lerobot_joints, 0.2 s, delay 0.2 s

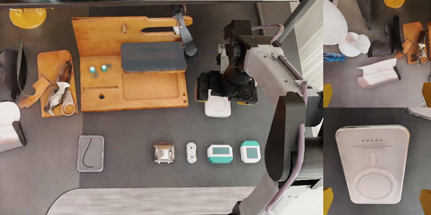R joints 3 108 71 -55 0 6, 325 -261 39, -3 0 -100, -7 -100 0, 90. L joints 14 76 97 -84 7 11, 271 324 314, 47 0 -88, 3 -100 1, 94. Camera 2 -4 870, 33 -12 -94, -3 -99 11
{"right_j1.pos": 2.5, "right_j2.pos": 107.5, "right_j3.pos": 70.9, "right_j4.pos": -55.2, "right_j5.pos": 0.3, "right_j6.pos": 6.3, "right_grip.pos": 96, "left_j1.pos": 13.9, "left_j2.pos": 76.4, "left_j3.pos": 97.4, "left_j4.pos": -83.8, "left_j5.pos": 6.7, "left_j6.pos": 10.7, "left_grip.pos": 100}

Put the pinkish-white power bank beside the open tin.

{"right_j1.pos": 2.9, "right_j2.pos": 107.6, "right_j3.pos": 71.5, "right_j4.pos": -55.1, "right_j5.pos": 0.4, "right_j6.pos": 6.3, "right_grip.pos": 97, "left_j1.pos": 13.9, "left_j2.pos": 76.4, "left_j3.pos": 97.4, "left_j4.pos": -83.8, "left_j5.pos": 6.7, "left_j6.pos": 10.7, "left_grip.pos": 100}
